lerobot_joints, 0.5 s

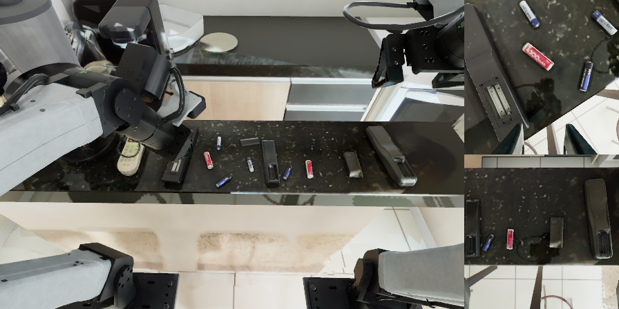R joints -12 77 97 -85 -7 -11, 272 -265 303, 46 3 -89, 2 -100 -2, 98. L joints -18 65 52 -48 7 13, 256 125 146, 41 -25 -88, -54 -84 -1, 27. Camera -84 8 550, 62 3 -78, 3 -100 -1
{"right_j1.pos": -12.0, "right_j2.pos": 76.8, "right_j3.pos": 97.5, "right_j4.pos": -84.5, "right_j5.pos": -7.1, "right_j6.pos": -11.2, "right_grip.pos": 100, "left_j1.pos": -18.2, "left_j2.pos": 65.4, "left_j3.pos": 51.5, "left_j4.pos": -48.1, "left_j5.pos": 6.6, "left_j6.pos": 12.6, "left_grip.pos": 28}

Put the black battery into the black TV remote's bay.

{"right_j1.pos": -12.0, "right_j2.pos": 76.8, "right_j3.pos": 97.5, "right_j4.pos": -84.5, "right_j5.pos": -7.1, "right_j6.pos": -11.2, "right_grip.pos": 100, "left_j1.pos": -25.9, "left_j2.pos": 70.3, "left_j3.pos": 41.5, "left_j4.pos": -33.1, "left_j5.pos": 8.0, "left_j6.pos": 14.5, "left_grip.pos": 27}
